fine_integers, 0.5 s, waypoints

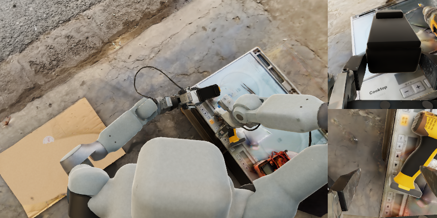R 322 -218 319, 0 6 -100, 76 -65 -4, 80. L 503 -127 261, 43 -85 -31, -90 -37 -23, 62. Camera -5 30 1480, 33 1 -94, 8 -100 1
32169,-21765,31928,-28014,-12939,-399,7989,50327,-12703,26079,17318,-13818,14622,6169

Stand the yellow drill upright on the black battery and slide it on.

31604,-27339,29996,-29885,-8152,177,8008,54649,-17151,25960,17887,-10895,13152,2158
